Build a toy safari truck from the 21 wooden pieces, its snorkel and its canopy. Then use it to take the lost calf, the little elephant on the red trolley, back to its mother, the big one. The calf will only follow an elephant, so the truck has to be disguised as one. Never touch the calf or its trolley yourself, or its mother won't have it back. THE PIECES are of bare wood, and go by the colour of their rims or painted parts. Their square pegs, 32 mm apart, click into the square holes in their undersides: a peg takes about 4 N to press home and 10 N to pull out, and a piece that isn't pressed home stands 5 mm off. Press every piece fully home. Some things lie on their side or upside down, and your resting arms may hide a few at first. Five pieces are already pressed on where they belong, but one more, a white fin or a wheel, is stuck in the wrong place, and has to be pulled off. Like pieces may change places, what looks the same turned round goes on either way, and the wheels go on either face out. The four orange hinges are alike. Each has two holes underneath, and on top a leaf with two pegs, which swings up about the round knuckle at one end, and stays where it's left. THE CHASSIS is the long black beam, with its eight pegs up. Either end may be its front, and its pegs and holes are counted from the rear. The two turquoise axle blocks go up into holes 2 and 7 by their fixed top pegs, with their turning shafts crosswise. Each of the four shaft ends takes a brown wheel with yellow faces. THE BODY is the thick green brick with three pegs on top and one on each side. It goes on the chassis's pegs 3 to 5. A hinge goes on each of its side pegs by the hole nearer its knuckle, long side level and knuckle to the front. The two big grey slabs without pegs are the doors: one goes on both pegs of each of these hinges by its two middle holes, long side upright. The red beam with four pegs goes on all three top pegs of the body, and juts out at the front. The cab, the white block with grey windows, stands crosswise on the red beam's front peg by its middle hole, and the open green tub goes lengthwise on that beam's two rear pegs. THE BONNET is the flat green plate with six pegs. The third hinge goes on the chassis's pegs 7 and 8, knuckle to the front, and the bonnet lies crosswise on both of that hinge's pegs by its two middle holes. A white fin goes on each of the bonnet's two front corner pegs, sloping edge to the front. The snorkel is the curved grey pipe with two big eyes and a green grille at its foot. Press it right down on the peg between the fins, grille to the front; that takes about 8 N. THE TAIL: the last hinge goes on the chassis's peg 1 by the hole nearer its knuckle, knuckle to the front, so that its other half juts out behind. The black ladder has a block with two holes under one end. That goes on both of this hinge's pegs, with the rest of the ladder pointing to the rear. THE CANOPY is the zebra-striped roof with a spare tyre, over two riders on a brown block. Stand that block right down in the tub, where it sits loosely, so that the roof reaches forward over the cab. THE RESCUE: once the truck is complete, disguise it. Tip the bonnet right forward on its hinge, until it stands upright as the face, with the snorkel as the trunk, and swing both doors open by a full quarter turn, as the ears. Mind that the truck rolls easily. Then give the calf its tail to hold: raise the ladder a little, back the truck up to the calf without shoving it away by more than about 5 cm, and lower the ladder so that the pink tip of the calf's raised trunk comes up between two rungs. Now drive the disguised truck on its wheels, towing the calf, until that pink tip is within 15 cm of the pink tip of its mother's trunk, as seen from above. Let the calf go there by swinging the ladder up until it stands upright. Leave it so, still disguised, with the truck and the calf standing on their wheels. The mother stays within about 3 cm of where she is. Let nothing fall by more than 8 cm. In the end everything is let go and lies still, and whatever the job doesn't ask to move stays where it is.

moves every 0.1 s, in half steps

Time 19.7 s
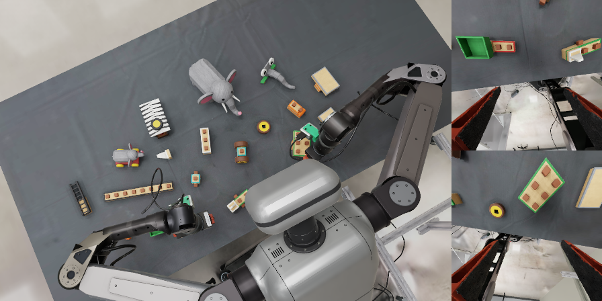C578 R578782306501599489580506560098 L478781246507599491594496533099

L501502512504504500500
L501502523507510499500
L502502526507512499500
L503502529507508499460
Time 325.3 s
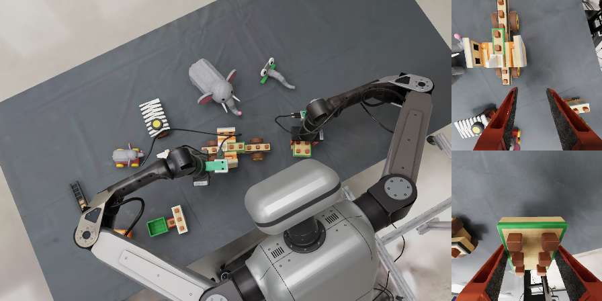C578 R570806321498598483600502495063 L486779294524597507505506400044

R494462506505498503490
R497470505
R490472506504496502490
R485474503505494503490
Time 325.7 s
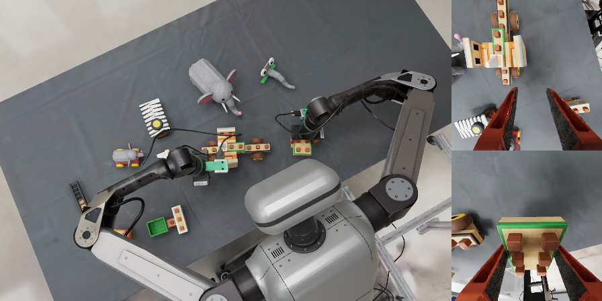C578 R568800321496599485600503497063 L486779294524597507505506400044

R478472502504492505490
R475472500504492505490
R475470500504492505490
R475470500504492505490
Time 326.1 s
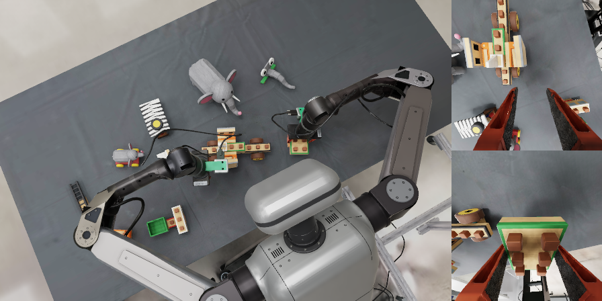C578 R564796321494599487600506501063 L486779294524597507505506400044

R475472500505492503490
R479476500504494502490
R476478498504494502490
R473478499504494502490
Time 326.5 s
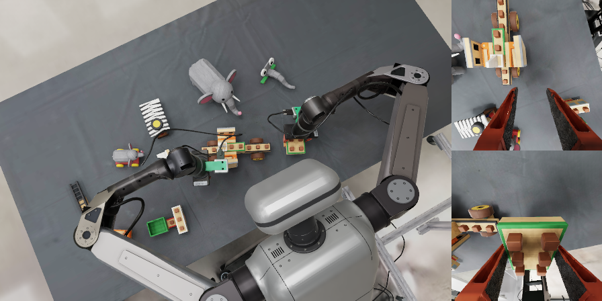C578 R560793320493599488600507505063 L486779294524597507505506400044

R470478500504494502490
R470480500504494502490
R470480500504494502490
R470480502504494502490
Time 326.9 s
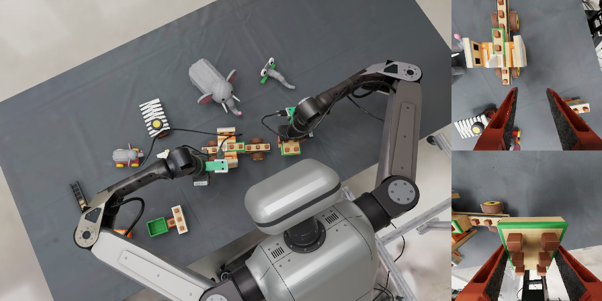C578 R555790319492599489599509509063 L486779294524597507505506400044

R470478502504494502490
R476482503
R474484502503496499490
R472486501
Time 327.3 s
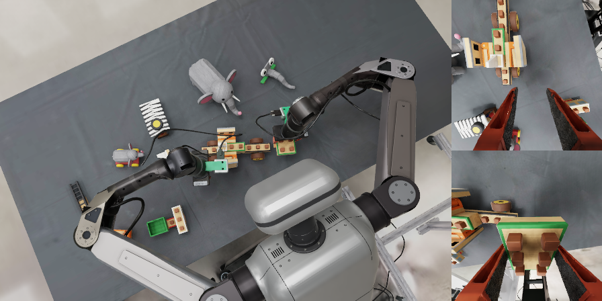C578 R550788319492599489599509511063 L486779294524597507505506400044

R468486501
R468486501501496498490
R468486501
R468484501
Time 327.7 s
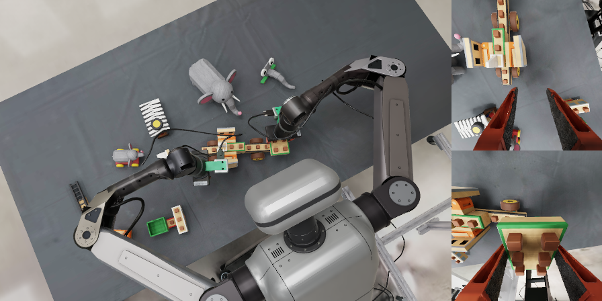C578 R545786319493599489599508513063 L486779294524597507505506400044

R477488501
R477492501
R477496501500500496490
R475498500498502495490
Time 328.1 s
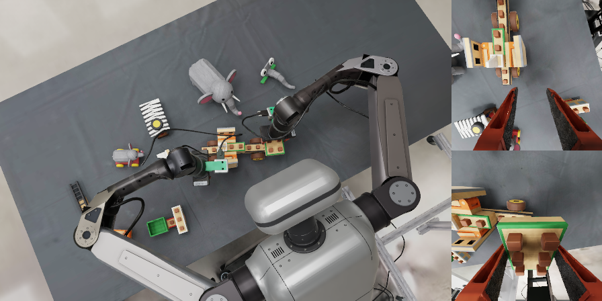C578 R540786318494599489599507512063 L486779294524597507505506400044

R473498499
R478496499499502497490
R480496499
R486496501499500497490
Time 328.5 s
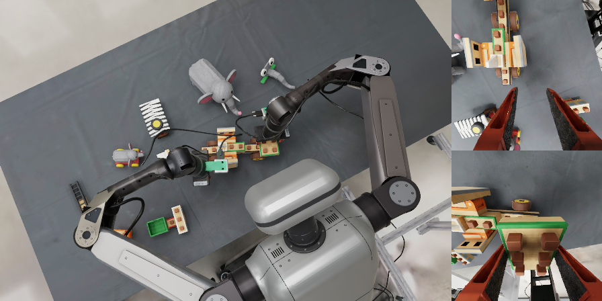C578 R536786317496599487599506511063 L486779294524597507505506400044

R490502502497502496490
R494506503497504496490
R496508503497504496490
R497508501497502496490
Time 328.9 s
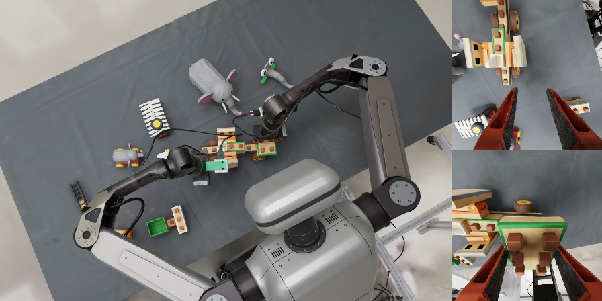C578 R535787318497599486599505509063 L486779294524597507505506400044

R498510499497502494490
R498508499497504494490
R496508498
R498506499
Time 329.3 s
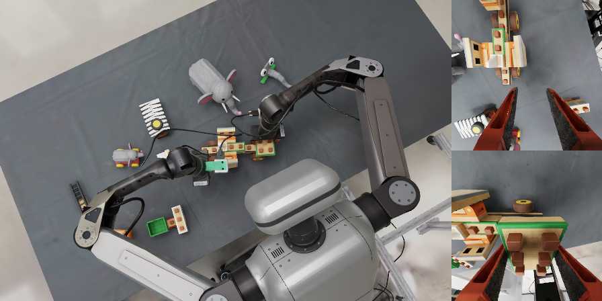C578 R534788318499599485600502507063 L486779294524597507505506400044

R500506500499502497490
R500504500
R501504503
R502504501
